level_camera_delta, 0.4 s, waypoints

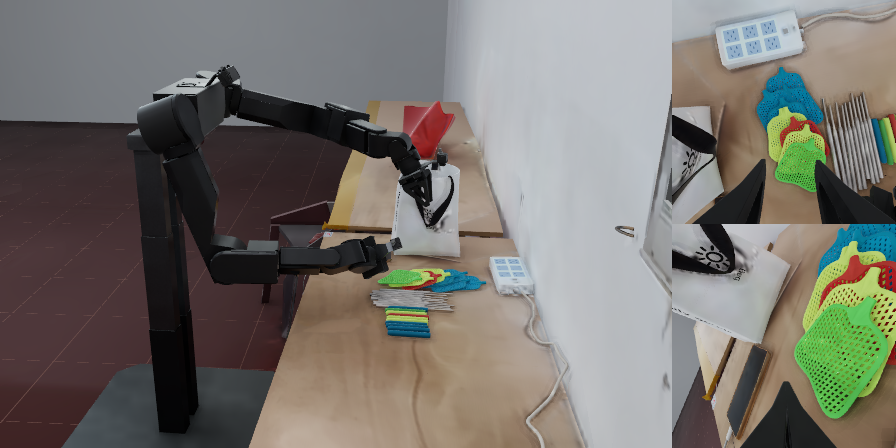R 134 744 1758, 54 38 75, 30 75 -59, 0. L 249 585 1794, 47 87 -15, -31 1 -95, 37. Camera 821, 0 34 94, 100 0 0

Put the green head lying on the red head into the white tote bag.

L493559485502511506501
